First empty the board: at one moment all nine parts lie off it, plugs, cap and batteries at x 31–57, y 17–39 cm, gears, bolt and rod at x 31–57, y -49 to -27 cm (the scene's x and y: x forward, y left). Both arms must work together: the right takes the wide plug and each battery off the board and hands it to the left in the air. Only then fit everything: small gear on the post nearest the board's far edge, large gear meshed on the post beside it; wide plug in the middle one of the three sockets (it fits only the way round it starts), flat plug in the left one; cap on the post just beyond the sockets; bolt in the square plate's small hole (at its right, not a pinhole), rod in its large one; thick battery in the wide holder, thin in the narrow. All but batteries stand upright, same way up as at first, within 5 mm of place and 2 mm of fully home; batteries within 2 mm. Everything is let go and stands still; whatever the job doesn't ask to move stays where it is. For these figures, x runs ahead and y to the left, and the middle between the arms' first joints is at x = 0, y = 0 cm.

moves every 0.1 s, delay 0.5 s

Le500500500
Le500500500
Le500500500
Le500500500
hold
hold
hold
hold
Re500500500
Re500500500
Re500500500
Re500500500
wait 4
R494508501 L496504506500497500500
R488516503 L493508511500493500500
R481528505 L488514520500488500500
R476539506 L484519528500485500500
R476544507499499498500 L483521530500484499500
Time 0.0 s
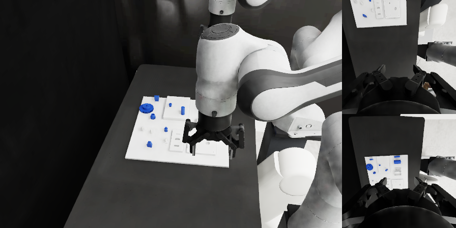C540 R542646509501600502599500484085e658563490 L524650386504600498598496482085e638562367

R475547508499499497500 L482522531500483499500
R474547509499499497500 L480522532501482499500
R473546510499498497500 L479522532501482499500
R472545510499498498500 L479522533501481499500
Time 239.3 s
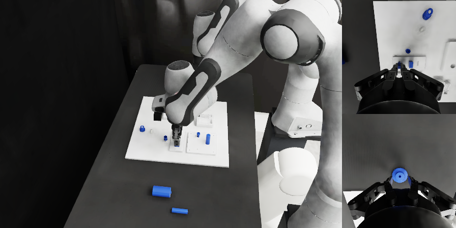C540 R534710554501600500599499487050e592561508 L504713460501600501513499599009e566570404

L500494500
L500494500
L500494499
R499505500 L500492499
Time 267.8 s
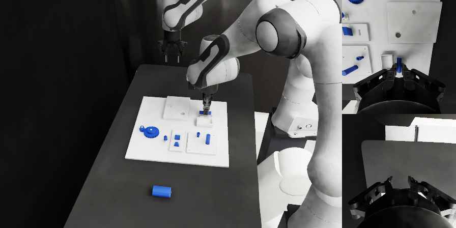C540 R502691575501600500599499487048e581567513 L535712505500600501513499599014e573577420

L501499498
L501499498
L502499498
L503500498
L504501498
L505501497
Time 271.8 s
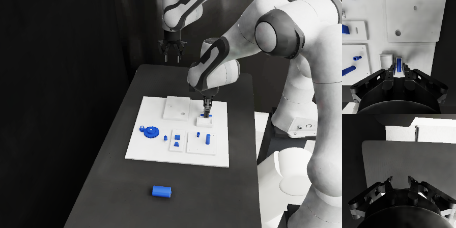C540 R502691576501600500599499487048e581567513 L536715505500600501513499599023e573578421

L500469500
L501458499
L498448489501500500526
L496441479501501499526
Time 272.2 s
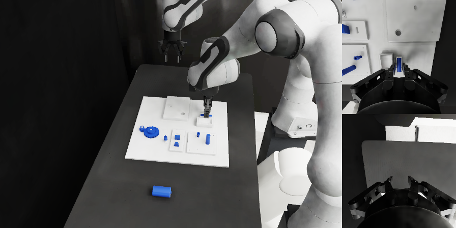C540 R502691576501600500599499487048e581567513 L536715504500600500513500599023e573578421

L492455465501501498523
L490472453502501498515
L489489446502501497506
L490499443502501497500
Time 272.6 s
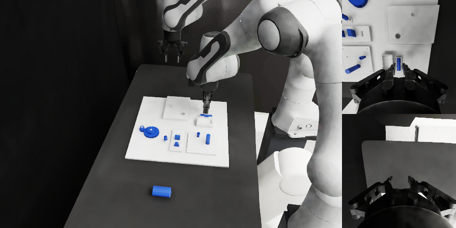C540 R502691576501600500599499487048e581567513 L534707505499600499513501599026e574575418

L489502446502501497500
L489501449503502498500
L488499451504502499500
L488498452505502499500
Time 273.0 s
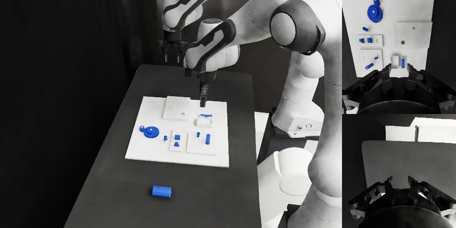C540 R502691576501600500599499487048e581567513 L528696495499600498512502599049e577568410

L488497452505502500500
L488497451505502500500
L488497451504502500500
L488497452504501500500
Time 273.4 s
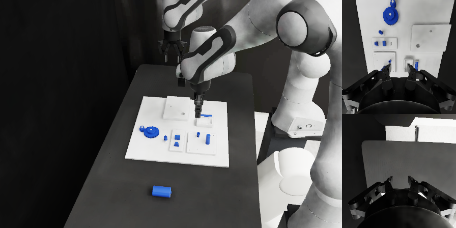C540 R502691576501600500599499487048e581567513 L523697482500600496512504599049e577566405

L488498452505501500500
L487498453505501500500
L488498453505502500500
L487498453504502500500
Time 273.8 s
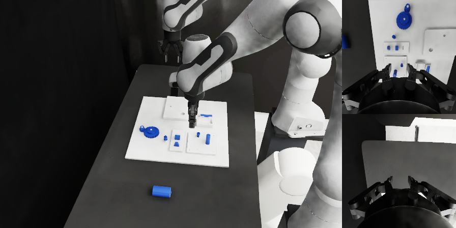C540 R502691576501600500599499487048e581567513 L517698468500600496513503599049e577563400

L487498454504502501500
L487498455505502501500
L487498455505501501500
L487499454505501501500
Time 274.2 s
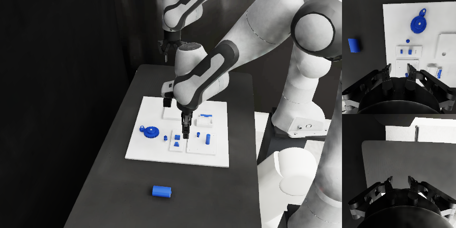C540 R502691576501600500599499487048e581567513 L510698454501600497512503599049e577562395

L487499454504501501500
L487499455504502501500
L487499456504502501500
L487499457504502501500
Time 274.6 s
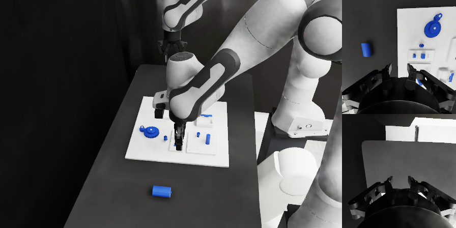C540 R502691576501600500599499487048e581567513 L504698441501600497513503599049e577561391

L487503459504502502500
L489506464504501502500
L492508470504501502500
L494509476504501501500
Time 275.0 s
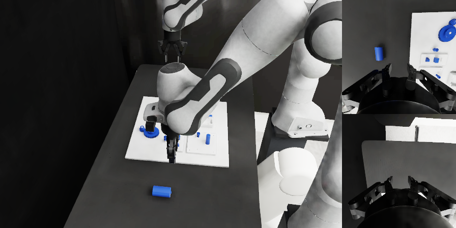C540 R502691576501600500599499487048e581567513 L498699427502600497513503599049e576560387

L495509483504502501500
L496512487504502501500
L497513491504501502500
L497514493503501502500
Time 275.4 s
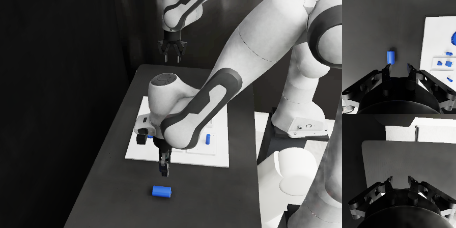C540 R502691576501600500599499487048e581567513 L493700414502600497513503599049e575560385

L498513494503501502500
L498513494503501501500
L498512493503501501500
L497511493503501502500
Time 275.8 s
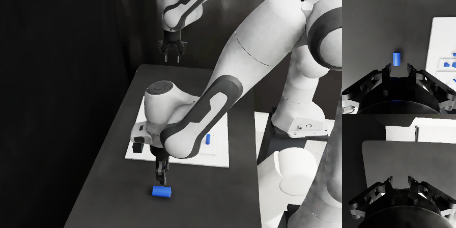C540 R502691576501600500599499487048e581567513 L491701410502600498513502599049e573561384

L497508495503501502500
L498506497503501502500
L498504498503501502500
L498503499503501502500
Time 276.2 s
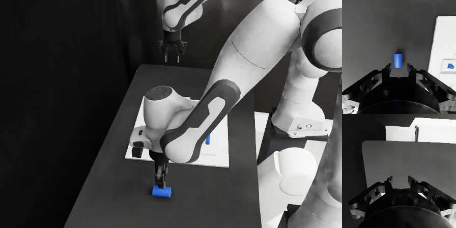C540 R502691576501600500599499487048e581567513 L491704408502600498513502599049e571562385

L499503499503501502500
L499503499503501502500
L500503498
L502503498
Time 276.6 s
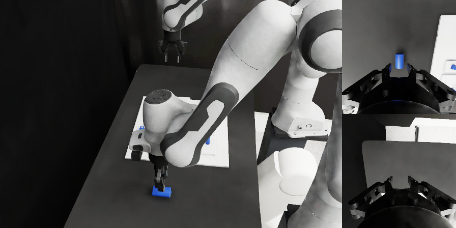C540 R502691576501600500599499487048e581567513 L491706407502600498513502599049e570562385

L502502500
L502500501
L501499502
L500499502
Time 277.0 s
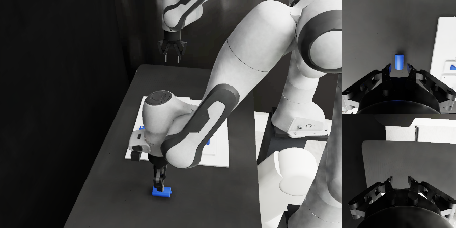C540 R502691576501600500599499487048e581568513 L490706407501600500514500599049e570562385

hold
hold
hold
hold
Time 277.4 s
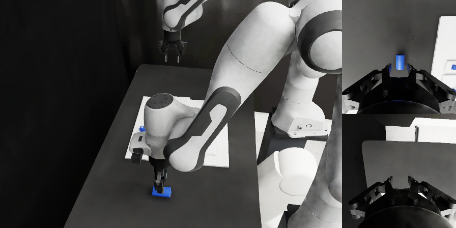C540 R502691576501600500599499487048e581568513 L490707407500600500514500599049e570562385

L500506500
L500512501
L500518501
L500521501
L500521500
L499516500
L498513500
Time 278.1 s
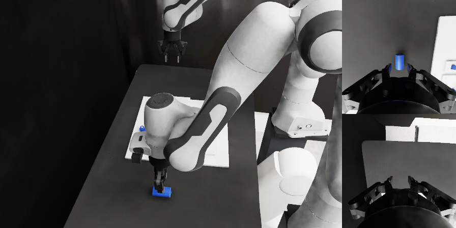C540 R502691576501600500599499487048e581568513 L490707407500600501514499599049e569563385

L498511501
L497511501
L497512501
L497512501
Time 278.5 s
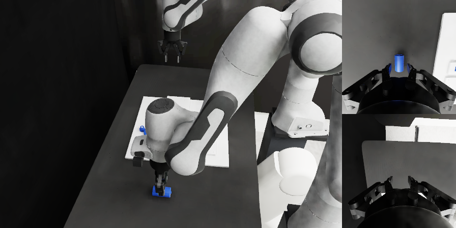C540 R502691576501600500599499487048e581568513 L491712407500600501514499599049e566564386

L497509501
L496507501
L496504501
L495503501
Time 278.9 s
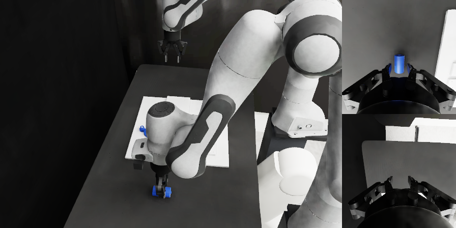C540 R502691576501600500599499487048e581568513 L491714407500600501514499599049e564565387

L495503501
L496503501
L496503501
L497502501
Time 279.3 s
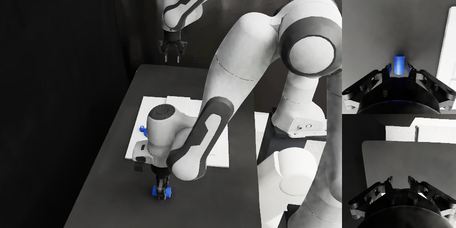C540 R502691576501600500599499487048e581568513 L491716407500600501514499599049e563566388

L498502501
hold
hold
hold
hold
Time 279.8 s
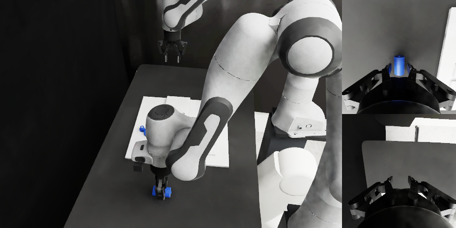C540 R502691576501600500599499487048e581568513 L490716407500600501514499599049e563567388

hold
hold
hold
hold
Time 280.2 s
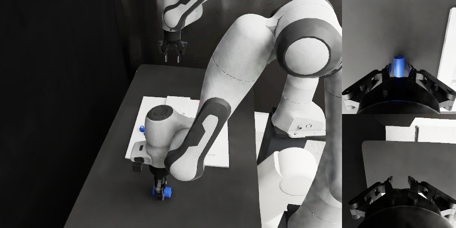C540 R502691576501600500599499487048e581568513 L490717408500600500514500599049e562567388

hold
L501499500500499500460
L501499500500499500460
L501499500500499500460
L501499500500500500464
L501499500500500500469
L501499500500500500469
L501499500500500500469
hold
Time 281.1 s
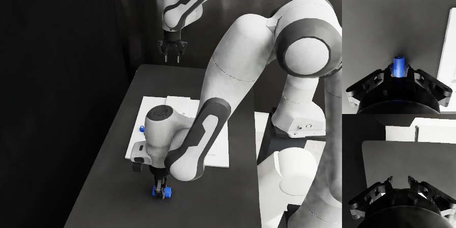C540 R502691576501600500599499487048e581568513 L490717408500600501514499599031e562567388

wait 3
L501487500
L501476500
L504457504
L507441508
L514447519
L520459528
L525475533
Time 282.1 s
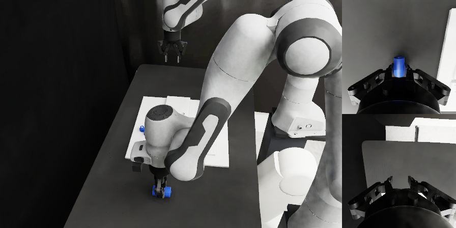C540 R502691576501600500599499487048e581568513 L490716408500600501514499599031e564566387

L528489536
L528496538497499499490
L526499538497499499490
L524498537
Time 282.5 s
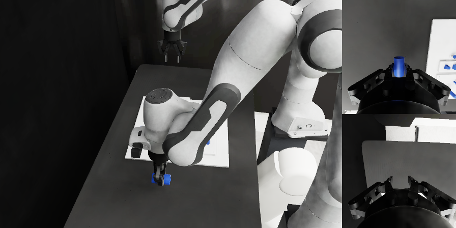C540 R502691576501600500599499487048e581568513 L491701414500600503514497599031e572561385

L523497537
L522497537
L521496537
L519495538
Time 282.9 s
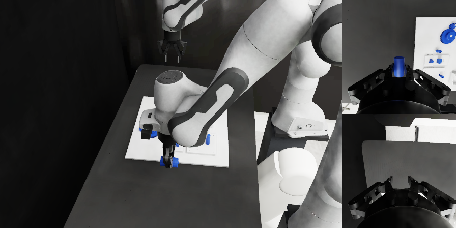C540 R502691576501600500599499487048e581568513 L499698427501600503514497599031e578559386

L518495539
L517495540
L516496541497499501490
L515498542497499501490
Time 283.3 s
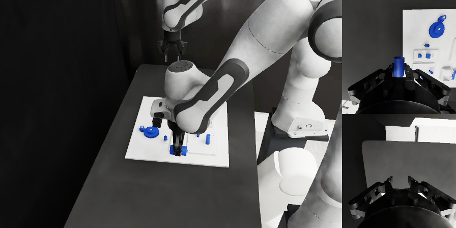C540 R502691576501600500599499487048e581568513 L507698441501600503514497599031e580559389

L515500542497499501490
L515502543497499500490
L514503543497499500490
L513504544497499500490
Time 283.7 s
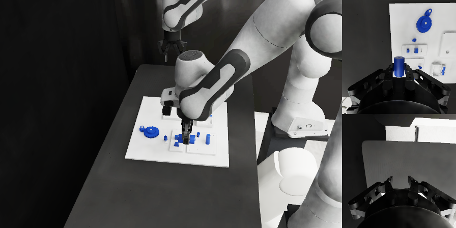C540 R502691576501600500599499487048e581568513 L514697452501600503514497599031e581559391

L513504544497499500490
L513504545497498501490
L513507545497498501490
L513509545497499501490
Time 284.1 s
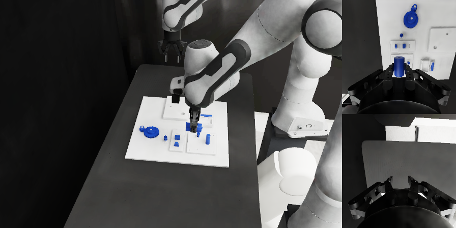C540 R502691576501600500599499487048e581568513 L522695467501600503514497599031e582560395

L512511544497499501490
L506510531497499501490
L502517524497499501490
L499522518497499501490
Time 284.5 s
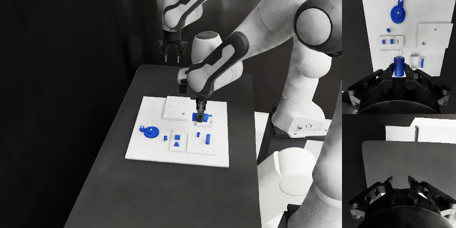C540 R502691576501600500599499487048e581568513 L527694478501600503513497599031e581562399

L498524516497499501490
L498523516497499501490
L497522514
L495521511
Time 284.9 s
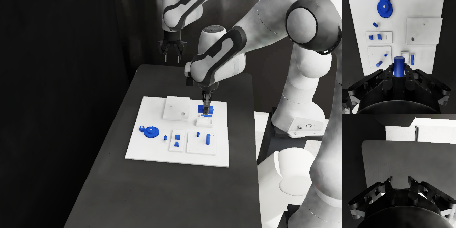C540 R502691576501600500599499487048e581568513 L533696489501600503514496599031e580564405

L493519508
L492518507
L492517507
L492516506
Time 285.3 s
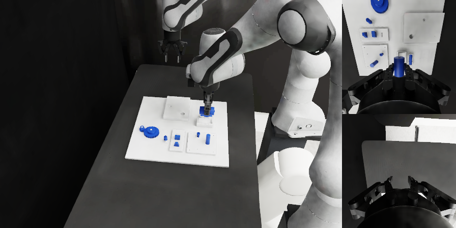C540 R502691576501600500599499487048e581568513 L534701492502600501513498599031e578567408

L492516506
L493513506
L492510506
L492508505
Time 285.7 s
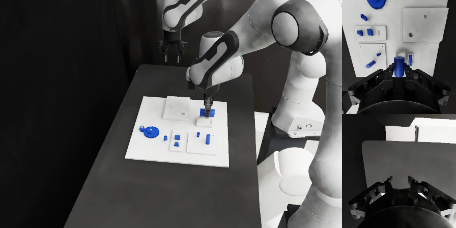C540 R502691576501600500599499487048e581568513 L535705493503600501513499599031e577569411

L492507505
L492507505
L492507504
L494507504
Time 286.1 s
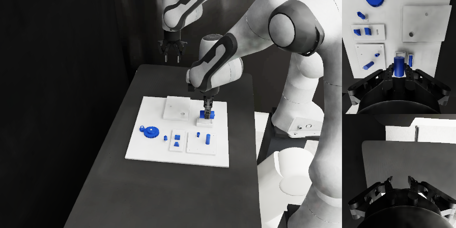C540 R502691576501600500599499487048e581568513 L535706493503600501513499599031e576570412

L496505503
L498503502
hold
hold
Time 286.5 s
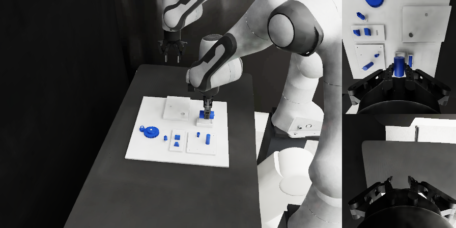C540 R502691576501600500599499487048e581568513 L534707494501600501513499599031e575571413

L500498499
L500498499
L500498498
L501498498
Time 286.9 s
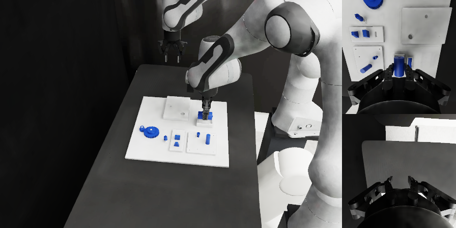C540 R502691576501600500599499487048e581568513 L533709494500600500513500599031e575572414

L501498499
L501498499
L501498499
L501498499
L501500498
L502501498
L502503498
L502504498
L502506498
L502507498
L501508498
L501509498
L501510499
L501511499
L501510499
L501509499
L501507499
L500506499
L501505499
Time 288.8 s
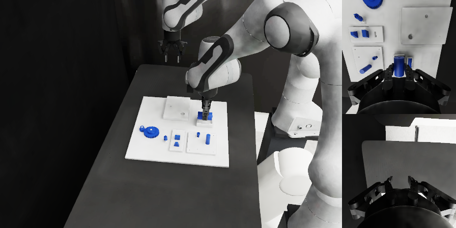C540 R502691576501600500599499487048e581568513 L533710494500600500513500599031e574572414

L500504499
L500502500
hold
hold
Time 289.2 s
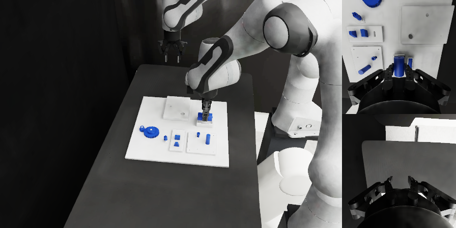C540 R502691576501600500599499487048e581568513 L533711494500600500513500599031e574572415

hold
hold
L499500500
hold
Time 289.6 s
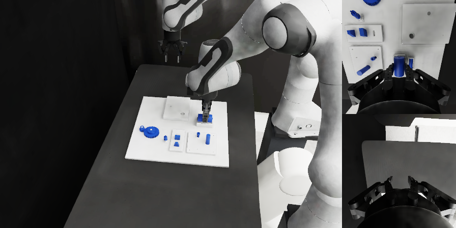C540 R502691576501600500599499487048e581568513 L533712494500600500513500599031e574573415

L498501500
L498502501
L498503501
L498503501
L498504501
L498505501
L498506501
L498506501
L498506502
L498506502
L498505502
L498504502
L498503502
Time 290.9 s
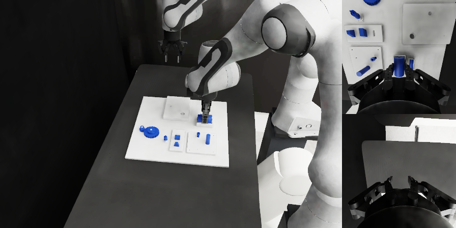C540 R502691576501600500599499487048e581568513 L533713494500600500513500599031e573573416

L498503501
L498502501
L498502501
L498501501
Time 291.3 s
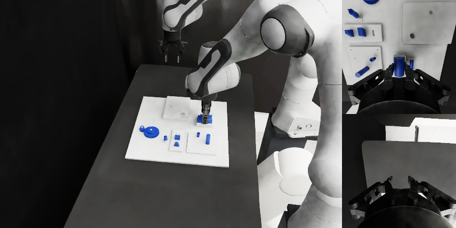C540 R502691576501600500599499487048e581568513 L533714494500600501513499599031e573574416

L498501501
hold
L498499501
L498499501
L498499501
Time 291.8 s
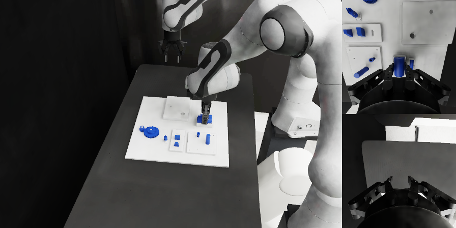C540 R502691576501600500599499487048e581568513 L533714494500600500513500599031e573574417

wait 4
L498499501500500500514
L498499501500500500510
L498499501500500500510
L498499501500500500510
hold
hold
